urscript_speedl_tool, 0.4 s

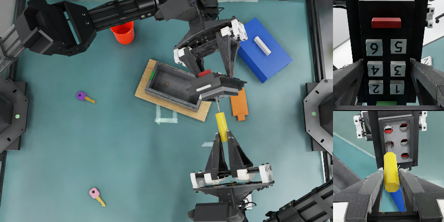R 111 577 71, -13 -2 99, 83 -55 9, 15. L 99 564 188, 18 -3 -98, -79 60 -16, 48. Camera 769, -1 98 21, 100 1 0

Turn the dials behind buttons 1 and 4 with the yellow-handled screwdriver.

speedl(in_tool([-0.005, 0.010, -0.063, 0.14, 0.10, -0.01]), a=5) # right
rq_move(255) # right
speedl(in_tool([0.000, 0.000, 0.000, 0.00, 0.00, 0.01]), a=5) # left
rq_move(241) # left
